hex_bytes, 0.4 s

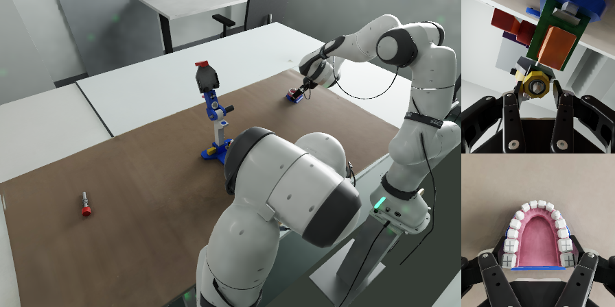R 352 852 1299, -38 87 31, 63 0 78, 73. L 89 747 696, -58 -1 81, -76 38 -54, 46. Camera 868, 0 70 71, 100 0 0

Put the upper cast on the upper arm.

800800800800800800A028028028058008008007A5
